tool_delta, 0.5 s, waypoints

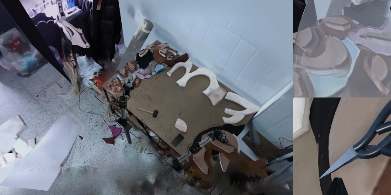R 873 2404 731, 60 70 39, -4 51 -86, 0. L -232 2395 1422, 9 26 96, 100 -1 -9, 97. Camera 2525, 0 89 45, 100 0 0

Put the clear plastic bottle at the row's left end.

R502497499501501500500 L502500500500501500480
